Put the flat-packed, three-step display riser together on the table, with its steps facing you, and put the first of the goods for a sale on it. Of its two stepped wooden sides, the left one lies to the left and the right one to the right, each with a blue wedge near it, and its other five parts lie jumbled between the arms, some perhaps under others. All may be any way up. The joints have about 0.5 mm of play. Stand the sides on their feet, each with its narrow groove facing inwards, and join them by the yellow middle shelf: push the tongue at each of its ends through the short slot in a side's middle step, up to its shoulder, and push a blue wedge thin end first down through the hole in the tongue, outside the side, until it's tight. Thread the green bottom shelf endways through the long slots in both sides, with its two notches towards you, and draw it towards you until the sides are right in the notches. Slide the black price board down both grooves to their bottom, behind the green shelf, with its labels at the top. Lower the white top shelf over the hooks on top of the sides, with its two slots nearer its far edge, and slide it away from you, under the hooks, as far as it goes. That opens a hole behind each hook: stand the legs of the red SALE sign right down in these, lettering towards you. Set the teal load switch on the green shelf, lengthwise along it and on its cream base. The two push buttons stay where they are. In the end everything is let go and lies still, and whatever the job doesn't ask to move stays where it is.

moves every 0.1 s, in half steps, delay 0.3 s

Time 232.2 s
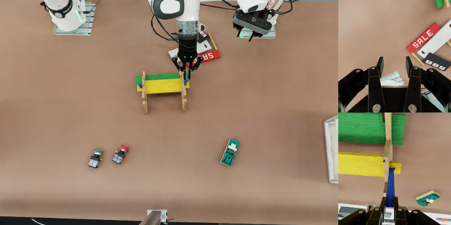C571 R516720366502574433599505509017e420618459 L572690396500600500410500544046e634594496

R504498496
R504498496
R502498496
R502498496
hold
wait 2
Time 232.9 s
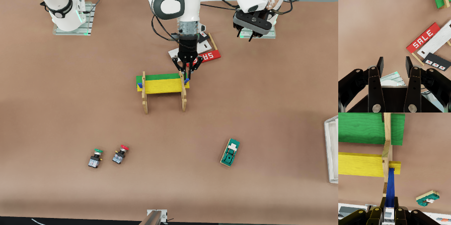C571 R517720366502574433599506508017e420619459 L572690396500600500410500544046e634594496

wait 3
R500504502
R498508502500498500490
R498510500
R500510496
R500510494
R502508492
